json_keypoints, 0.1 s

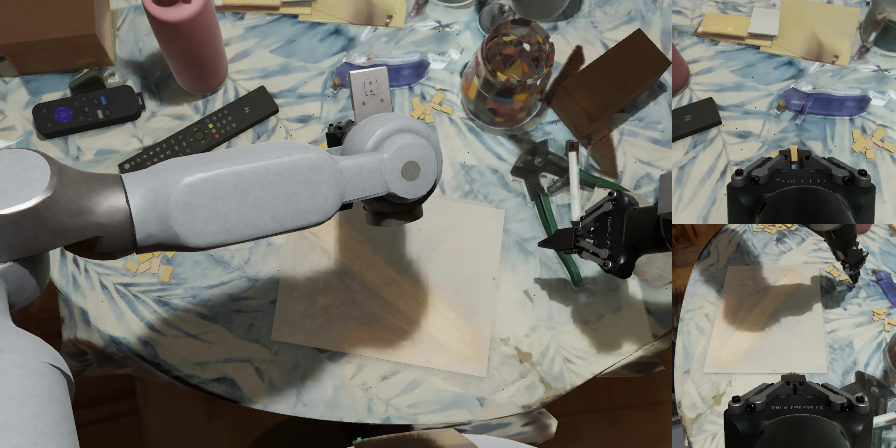R 297 -219 97, 16 55 -82, 96 -28 0, 0. L 500 -28 20, 50 2 -87, 4 -100 0, 9. Camera 98 47 1018, 26 -3 -96, -12 -99 0
{"right": {"points": [277.6, -285.0, 194.8, 287.1, -216.0, 96.6, 306.3, -221.5, 96.6]}, "left": {"points": [440.3, -30.3, 123.5, 500.9, -42.6, 19.6, 499.8, -14.0, 19.6]}}

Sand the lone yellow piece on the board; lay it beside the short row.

{"right": {"points": [277.9, -285.2, 195.7, 287.6, -216.2, 97.5, 306.8, -221.7, 97.6]}, "left": {"points": [439.7, -29.5, 115.0, 499.9, -37.4, 11.1, 499.2, -17.4, 11.0]}}
